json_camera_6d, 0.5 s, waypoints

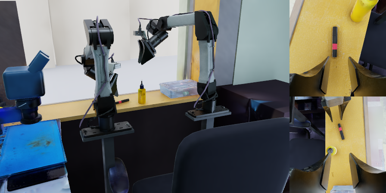R -20 -188 1341, -75 65 -10, -36 -27 89, 39. L -158 -19 1322, 67 41 62, 60 19 -78, 39. Camera 474, -1 -95 -32
{"right": {"position": [-0.020, -0.188, 1.341], "rotation": [-0.553, -0.710, -0.436, -0.356, -0.272, 0.894], "gripper": 0.039}, "left": {"position": [-0.158, -0.019, 1.322], "rotation": [0.439, -0.891, 0.115, 0.600, 0.195, -0.776], "gripper": 0.039}}

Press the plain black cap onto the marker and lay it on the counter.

{"right": {"position": [-0.020, -0.188, 1.341], "rotation": [-0.553, -0.710, -0.436, -0.356, -0.272, 0.894], "gripper": 0.040}, "left": {"position": [-0.159, -0.037, 1.325], "rotation": [0.451, -0.891, 0.058, 0.588, 0.247, -0.770], "gripper": 0.040}}
